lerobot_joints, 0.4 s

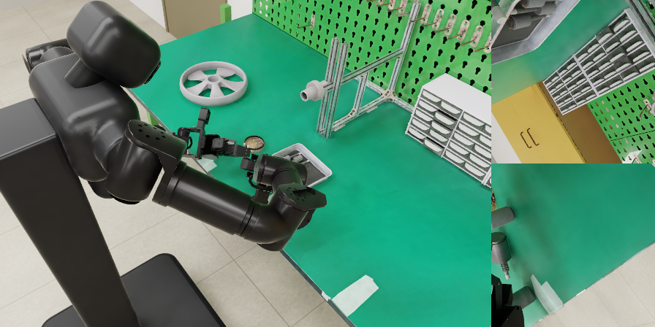R joints -58 -45 90 -94 101 -24 -17, 420 -12 85, 12 80 -58, -79 43 43, 21. L joints 3 29 -37 -94 79 -2 -17, 444 25 100, 72 -70 0, -35 -35 87, 12. Camera -158 -785 1059, 42 57 -71, 81 -59 0
{"right_j1.pos": -57.7, "right_j2.pos": -44.6, "right_j3.pos": 89.6, "right_j4.pos": -94.1, "right_j5.pos": 101.3, "right_j6.pos": -24.2, "right_j7.pos": -17.5, "right_grip.pos": 19, "left_j1.pos": 2.6, "left_j2.pos": 29.0, "left_j3.pos": -37.4, "left_j4.pos": -94.3, "left_j5.pos": 79.5, "left_j6.pos": -2.0, "left_j7.pos": -16.9, "left_grip.pos": 11}

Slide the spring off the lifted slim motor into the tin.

{"right_j1.pos": -55.7, "right_j2.pos": -47.6, "right_j3.pos": 90.6, "right_j4.pos": -95.9, "right_j5.pos": 103.1, "right_j6.pos": -21.8, "right_j7.pos": -18.1, "right_grip.pos": 0, "left_j1.pos": 0.9, "left_j2.pos": 31.3, "left_j3.pos": -35.5, "left_j4.pos": -95.3, "left_j5.pos": 82.3, "left_j6.pos": 0.4, "left_j7.pos": -16.5, "left_grip.pos": 0}
